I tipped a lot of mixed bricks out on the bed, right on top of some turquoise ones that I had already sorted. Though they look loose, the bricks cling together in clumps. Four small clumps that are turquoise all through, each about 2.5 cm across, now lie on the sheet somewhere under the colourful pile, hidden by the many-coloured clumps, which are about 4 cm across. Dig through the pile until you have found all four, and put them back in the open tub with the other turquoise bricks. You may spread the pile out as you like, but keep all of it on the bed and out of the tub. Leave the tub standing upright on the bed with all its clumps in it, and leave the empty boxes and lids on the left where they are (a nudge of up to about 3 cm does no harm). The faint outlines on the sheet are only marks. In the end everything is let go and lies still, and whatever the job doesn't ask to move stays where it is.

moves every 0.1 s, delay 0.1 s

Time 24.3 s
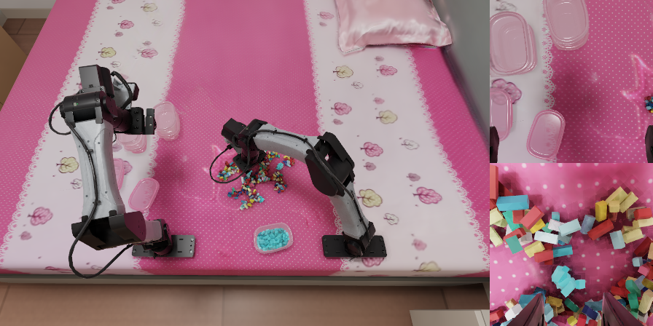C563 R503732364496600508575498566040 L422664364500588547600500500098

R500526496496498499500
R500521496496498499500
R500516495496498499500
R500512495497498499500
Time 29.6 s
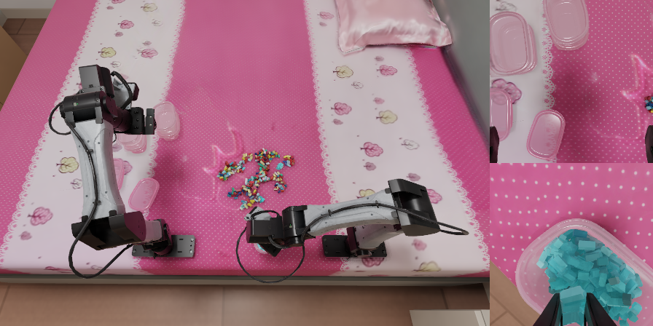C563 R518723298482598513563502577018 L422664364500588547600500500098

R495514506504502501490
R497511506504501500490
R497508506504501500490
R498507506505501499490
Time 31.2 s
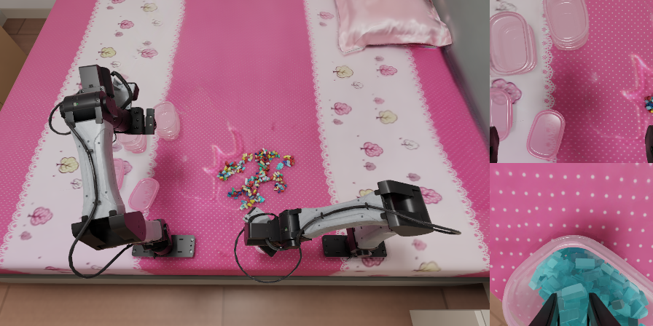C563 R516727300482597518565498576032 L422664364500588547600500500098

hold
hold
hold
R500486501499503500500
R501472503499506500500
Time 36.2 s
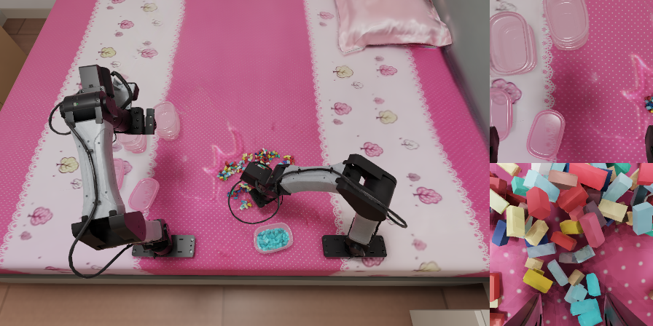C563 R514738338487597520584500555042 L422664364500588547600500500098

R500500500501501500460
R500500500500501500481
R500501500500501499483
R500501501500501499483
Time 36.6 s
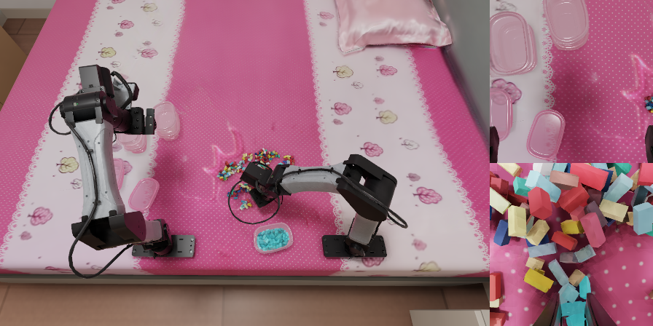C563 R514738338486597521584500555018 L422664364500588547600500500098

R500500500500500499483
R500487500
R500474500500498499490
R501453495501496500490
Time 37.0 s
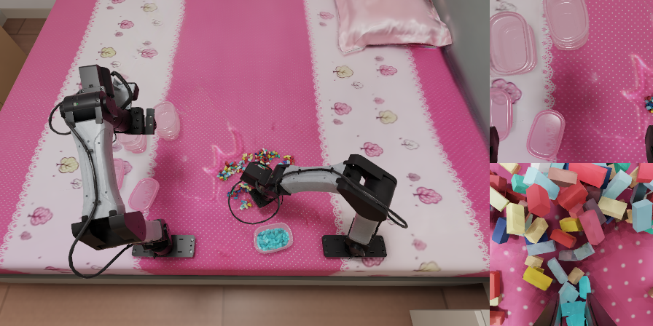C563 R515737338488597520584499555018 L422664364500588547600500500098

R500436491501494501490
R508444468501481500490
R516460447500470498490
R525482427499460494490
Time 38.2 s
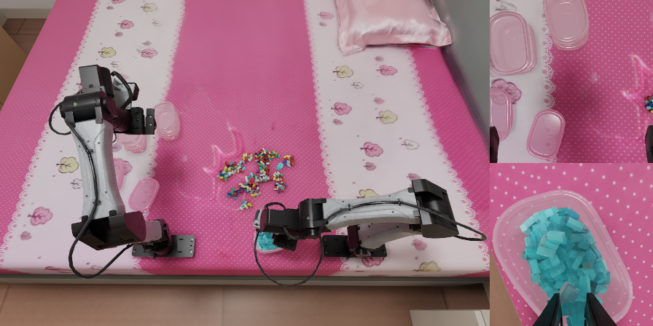C563 R525722301478597508529499596018 L422664364500588547600500500098

R493515499
R495511499
R496507499
R496504499
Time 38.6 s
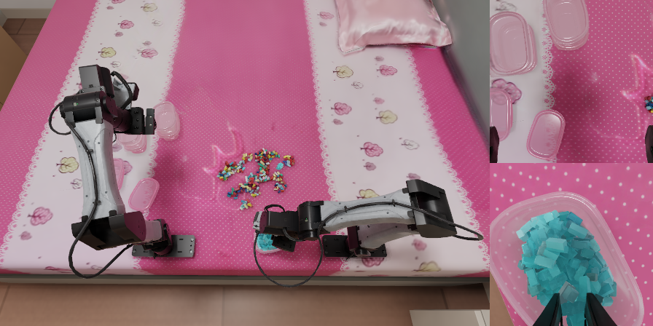C563 R524725301476597508529499596018 L422664364500588547600500500098

R498504498
R499505498
R500504498
R500503499
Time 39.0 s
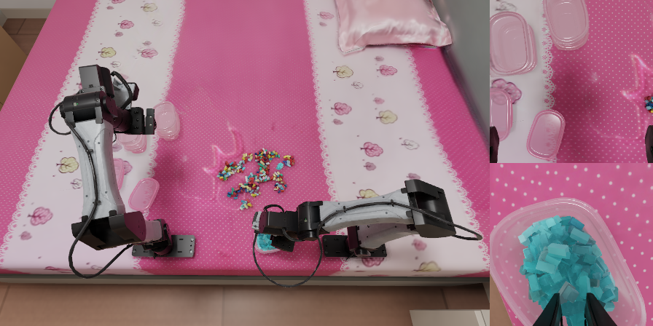C563 R523726301475597508529499596018 L422664364500588547600500500098

hold
hold
hold
hold
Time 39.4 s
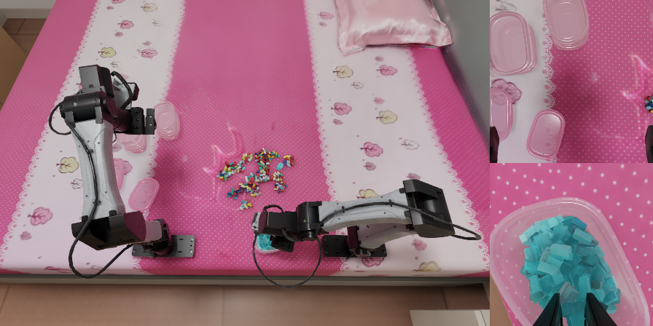C563 R523726301476597507527500596018 L422664364500588547600500500098

R501500500500500499521
R501500500500500499521
R501500500500500499518
hold
hold
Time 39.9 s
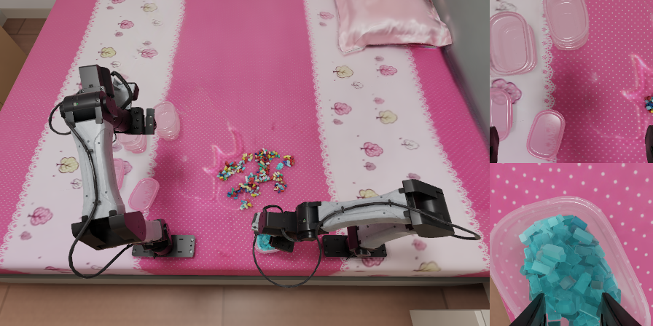C563 R523727301476597507527500596038 L422664364500588547600500500098

hold
R501486502500497500500
R500473504500494500500
R501467522500487500500
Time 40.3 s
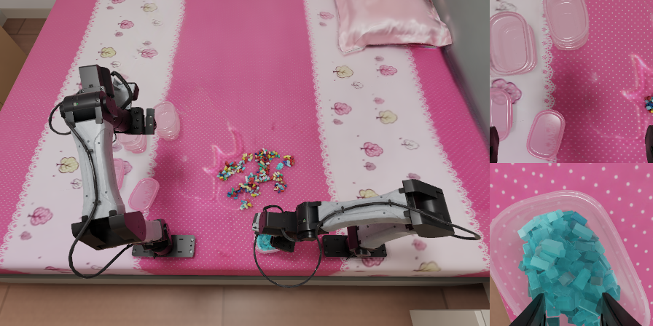C563 R524726301478597507526499597038 L422664364500588547600500500098

R501466539500482501500
R508479559500474500500
R512490566500466498500
R512497569500460498500
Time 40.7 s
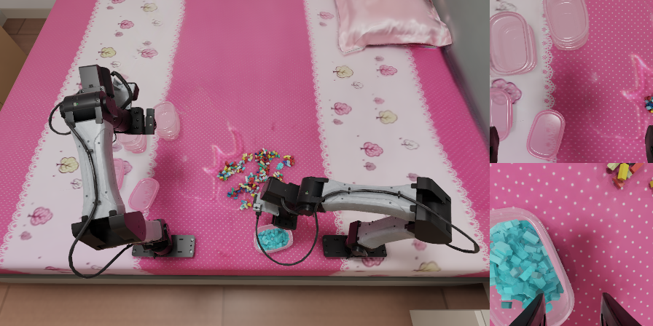C563 R525718317477597504516500599038 L422664364500588547600500500098

R509499569500455499500
R506497569500453501500
R505495569500453502500
R506497569500454502500
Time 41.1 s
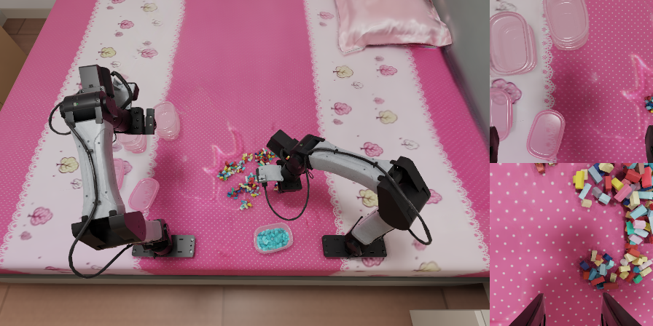C563 R528719344480598497484500599038 L422664364500588547600500500098

R509499566499456501500
R509513549498464500500
R508526533497471500500
R506535509496481500500
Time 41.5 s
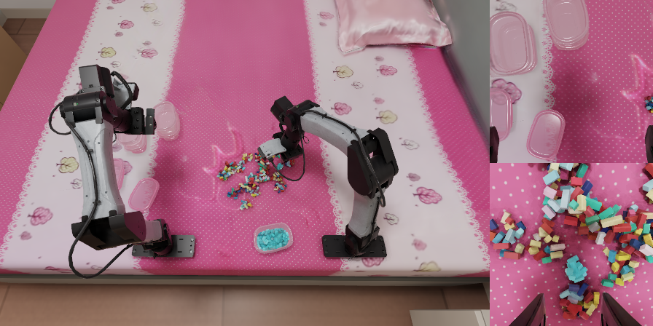C563 R530721369482598492452498587038 L422664364500588547600500500098

R501536499496488500500
R498528498498493502500
R498523498499497502500
R498521498
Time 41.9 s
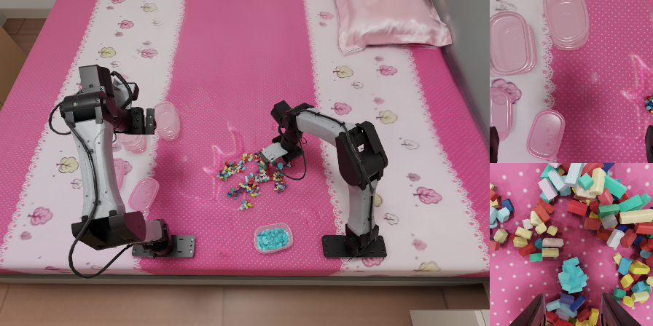C563 R531731371485598488441501581038 L422664364500588547600500500098

R498520497
R499520497
R499520496
R499514496
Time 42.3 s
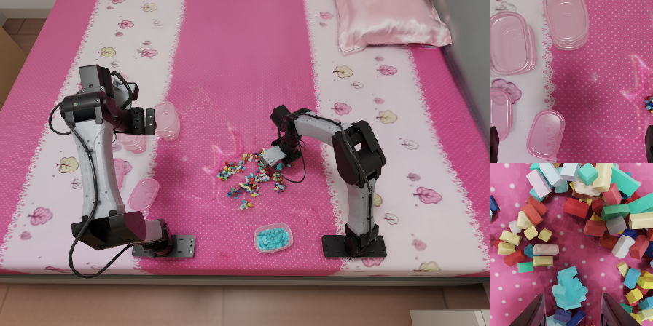C563 R531737371484598489440499580038 L422664364500588547600500500098

R499509496497499501500
R499505495497499501500
R500504494497500501500
R500504494497500500500
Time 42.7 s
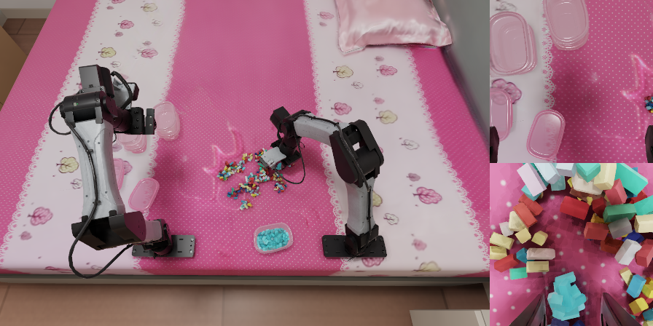C563 R531739372484598490440499580038 L422664364500588547600500500098

R500504493496500500500
R500504494496500500500
R501503495497500500500
R501501496
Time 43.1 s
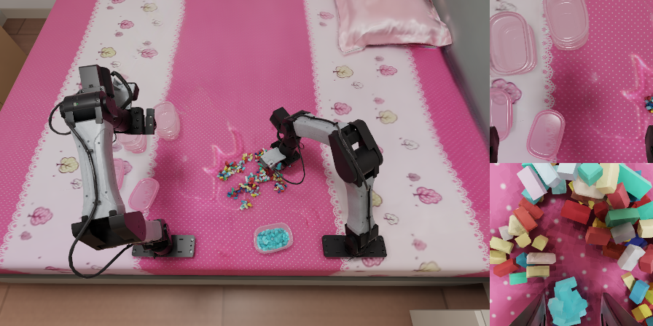C563 R530740371483598488440500580038 L422664364500588547600500500098

R501499497
R501499497
R501499498
hold
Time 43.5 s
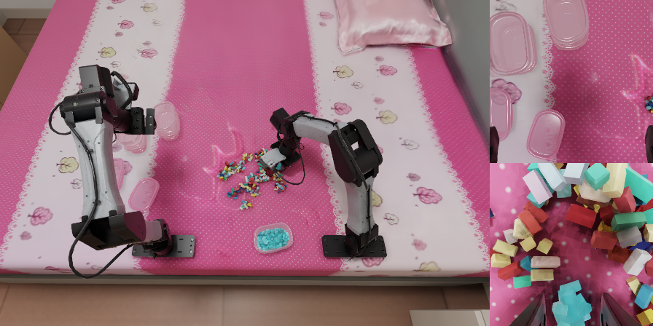C563 R531740370483598487440501580038 L422664364500588547600500500098

hold
hold
hold
R500499501501500500462
R500499501501500500462
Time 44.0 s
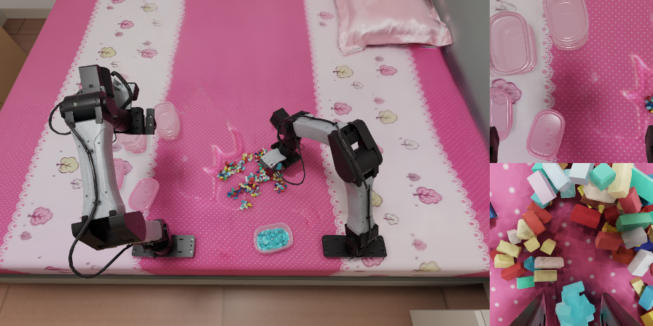C563 R531740370484598486440501580028 L422664364500588547600500500098

R500499501501500500482
R500499501501500500482
R500499501501500500482
R500485501500501500490
R500472501500503500490
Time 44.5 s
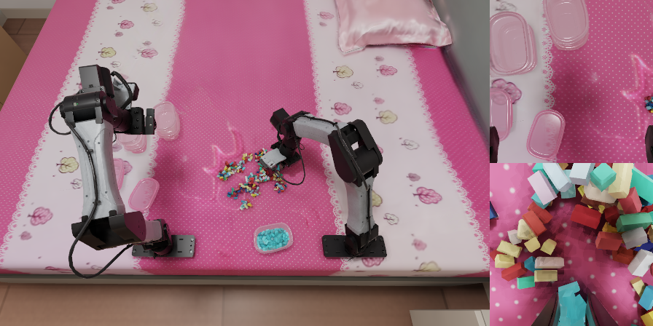C563 R531740370484598486440501580019 L422664364500588547600500500098

R499451495500505501490
R495432492502506502490
R490437469502508503490
R486452446500510502490
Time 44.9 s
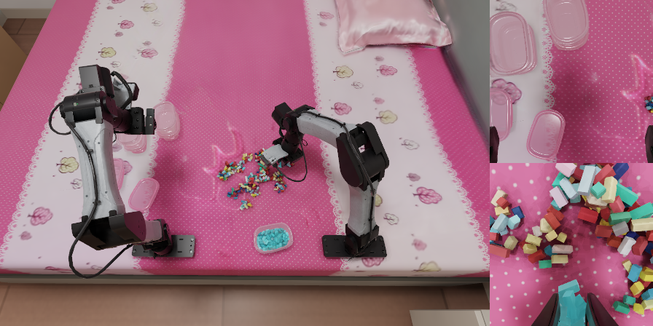C563 R531728368483598487442500582019 L422664364500588547600500500098

R484474423497511501490
R484488416495514501490
R482492420497516502490
R479490426499518503490
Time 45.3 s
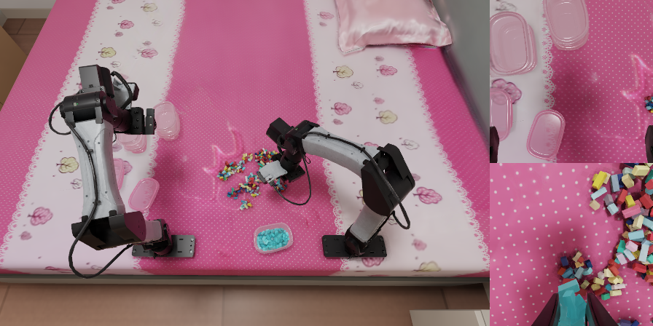C563 R528719343483598487446502584019 L422664364500588547600500500098

R476488430500519504490
R475489430501520505490
R478494437501520504490
R479498444501521503490
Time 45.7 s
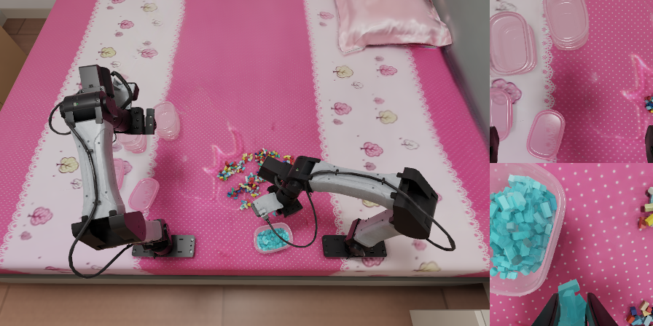C563 R522717315480597487453503588019 L422664364500588547600500500098

R483511467501519503490
R484521484502516504490
R487522499502512504490
R485516505503509505490
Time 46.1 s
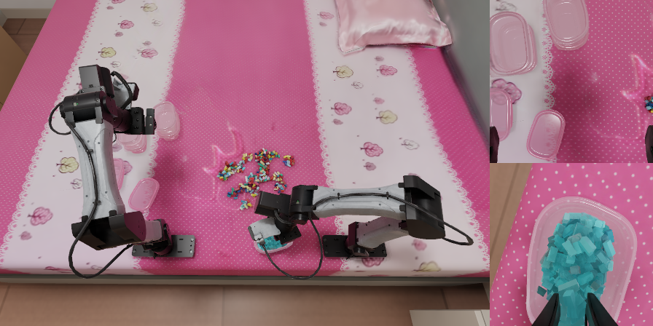C563 R522722301482598488463505593019 L422664364500588547600500500098

R483511506503505506490
R485510505503503505490
R487506505503502505490
R487503505503502504490
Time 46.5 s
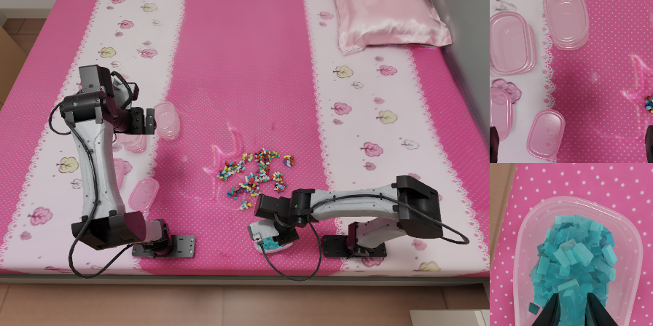C563 R521726301480597489467504594019 L422664364500588547600500500098

R488500504503502504490
R489499504502502503490
R490499504502502503490
R491499504502502503490
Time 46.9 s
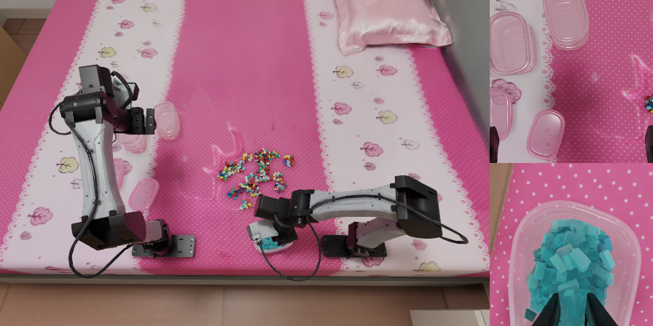C563 R520727301479597490467503594019 L422664364500588547600500500098

R492499503502501502490
R494499502
R496499501
R496497501
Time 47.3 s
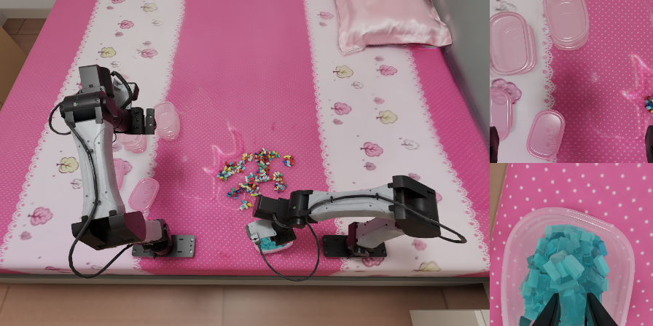C563 R519727302478597491468501595018 L422664364500588547600500500098

R497497501
R497497500
R498498500
R499498500
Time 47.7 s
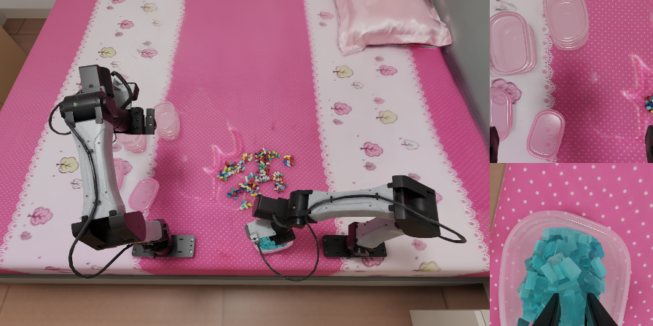C563 R518727302477597492468501595018 L422664364500588547600500500098

hold
hold
hold
hold
R501500500500500500523
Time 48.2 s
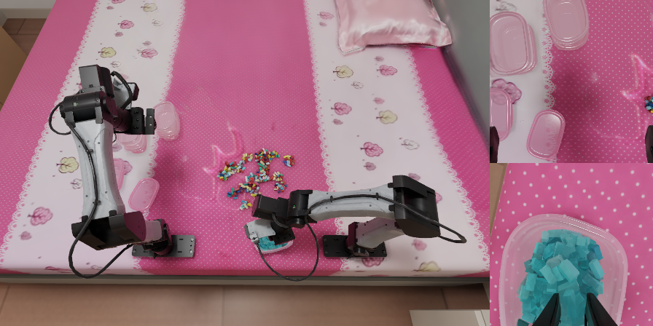C563 R518727302476597492468500595018 L422664364500588547600500500098

R501500500500500500523
R501500500500500500519
hold
hold
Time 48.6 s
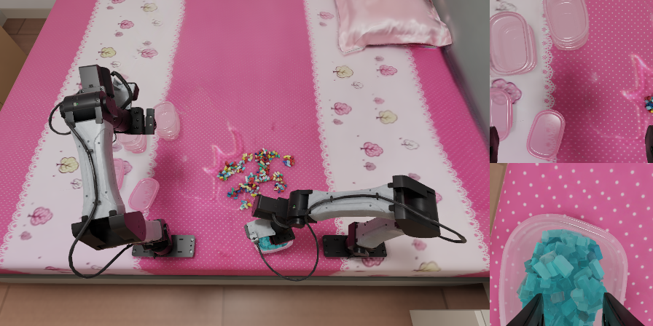C563 R518727302476597492468500595040 L422664364500588547600500500098

hold
R501489500
R502477501
R510458507
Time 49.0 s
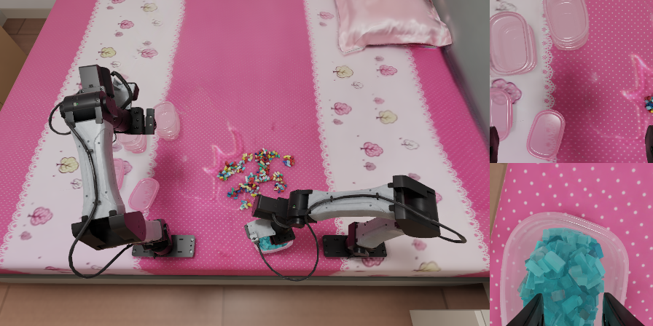C563 R518726302477597492468501595040 L422664364500588547600500500098

R518445512
R529448516
R537458516499499497500
R535475510498497495500
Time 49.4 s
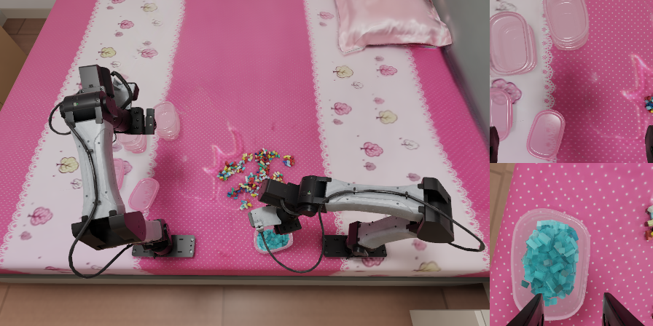C563 R521709307472596495471497596040 L422664364500588547600500500098

R529484504497496495500
R518492498497496496500
R510495496497496498500
R504497496497497499500
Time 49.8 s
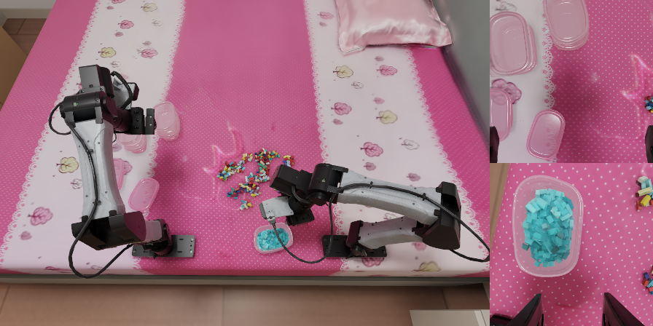C563 R528703310476597494470499595040 L422664364500588547600500500098

R501497497498498501500
R500497498
R499497498
R500498499
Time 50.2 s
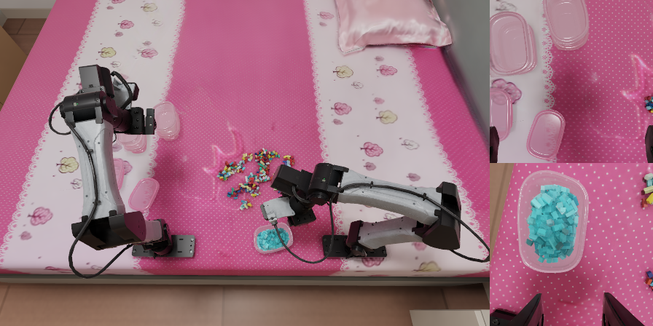C563 R529703310477597493469500595040 L422664364500588547600500500098

R500498499
hold
hold
hold
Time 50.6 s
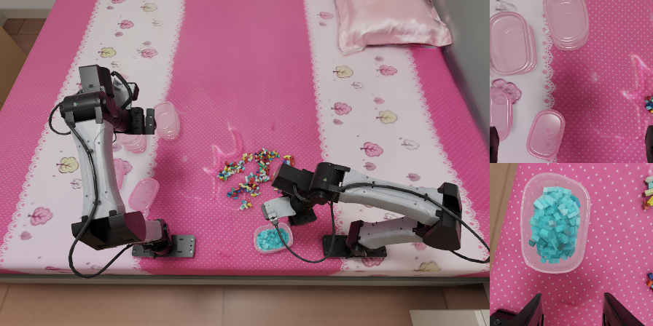C563 R529703309476597491468500595040 L422664364500588547600500500098

hold
hold
hold
hold
